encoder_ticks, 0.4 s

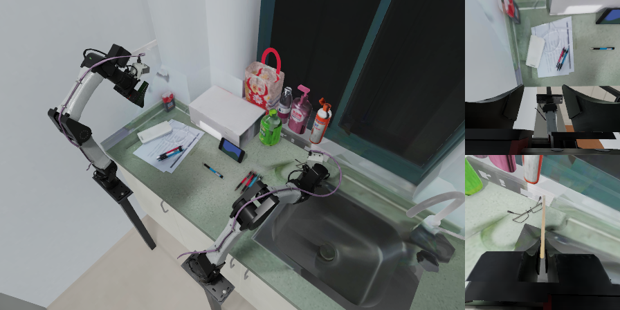R joints -14 127 89 13 -25 -24, 604 -394 288, 89 22 -39, 32 -92 21, 7. L joints 11 85 111 -87 4 10, 275 357 507, 50 2 -87, 0 -100 -3, 87. Camera -149 -566 1312, 46 40 -79, 65 -76 0
1894,3496,3062,2191,1764,1770,7,2171,3012,3308,1063,2094,2162,87

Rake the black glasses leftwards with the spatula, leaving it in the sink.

1836,3382,3064,2076,1860,1873,0,2171,3012,3308,1063,2094,2162,87
